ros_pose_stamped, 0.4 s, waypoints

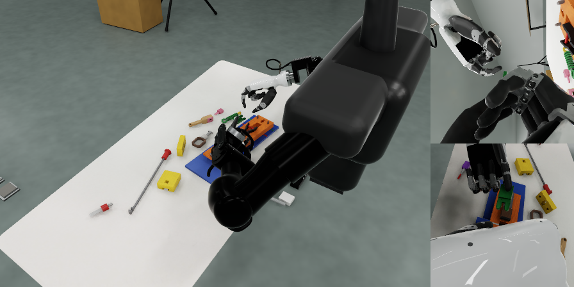R 340 -67 167, 13 71 -70, 97 5 24, 26, tips -36 123 221, -31 165 205, -40 120 158, -60 125 150, -80 130 142. L 350 -6 158, 46 -87 20, 27 -8 -96, 11, tips 36 131 220, 33 159 206, 41 123 159, 61 128 151, 82 134 144. Camera -118 796 841, 43 -62 -65, -82 -57 0
right_pose: {position: {x: 0.3400, y: -0.0667, z: 0.1668}, orientation: {x: -0.601, y: -0.697, z: -0.338, w: 0.195}}
right_gripper: {position: 0.0263}
right_thumb: {thumb_x: -0.0364, thumb_y: 0.1227, thumb_z: 0.2207}
right_index: {index_x: -0.0305, index_y: 0.1649, index_z: 0.2045}
right_middle: {middle_x: -0.0395, middle_y: 0.1199, middle_z: 0.1585}
right_ring: {ring_x: -0.0601, ring_y: 0.1249, ring_z: 0.1500}
right_little: {little_x: -0.0802, little_y: 0.1300, little_z: 0.1421}
left_pose: {position: {x: 0.3496, y: -0.0055, z: 0.1583}, orientation: {x: -0.089, y: 0.628, z: -0.728, w: 0.261}}
left_gripper: {position: 0.0109}
left_thumb: {thumb_x: 0.0363, thumb_y: 0.1308, thumb_z: 0.2198}
left_index: {index_x: 0.0326, index_y: 0.1591, index_z: 0.2064}
left_middle: {middle_x: 0.0409, middle_y: 0.1226, middle_z: 0.1590}
left_ring: {ring_x: 0.0613, ring_y: 0.1277, ring_z: 0.1509}
left_little: {little_x: 0.0817, little_y: 0.1344, little_z: 0.1444}

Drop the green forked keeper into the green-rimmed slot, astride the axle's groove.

right_pose: {position: {x: 0.3398, y: -0.0667, z: 0.1665}, orientation: {x: -0.601, y: -0.697, z: -0.339, w: 0.196}}
right_gripper: {position: 0.0332}
right_thumb: {thumb_x: -0.0364, thumb_y: 0.1230, thumb_z: 0.2206}
right_index: {index_x: -0.0306, index_y: 0.1645, index_z: 0.2045}
left_pose: {position: {x: 0.3442, y: -0.0454, z: 0.1353}, orientation: {x: 0.131, y: 0.674, z: -0.683, w: 0.251}}
left_gripper: {position: 0.0000}
left_thumb: {thumb_x: 0.0363, thumb_y: 0.1306, thumb_z: 0.2199}
